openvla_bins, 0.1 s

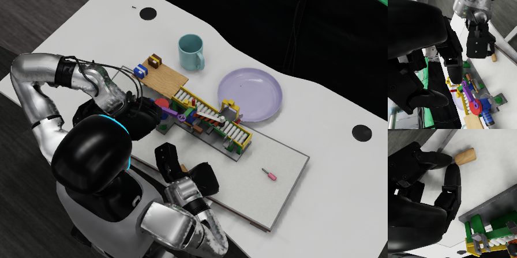R -14 130 1470, -34 11 93, 76 -55 34, 1, tips -8 81 127, -5 92 125, -48 45 62. L -130 -42 1299, 19 -38 90, -38 -88 -29, 25, tips 5 -72 131, 7 -101 130, -40 -46 63. Camera 1383, 0 -50 -86

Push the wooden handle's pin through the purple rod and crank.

128 127 126 128 128 128 0 128 128 128 128 128 128 128 128 128 128 128 128 128 128 128 59 128 128 128 128 128 128 128 128 128
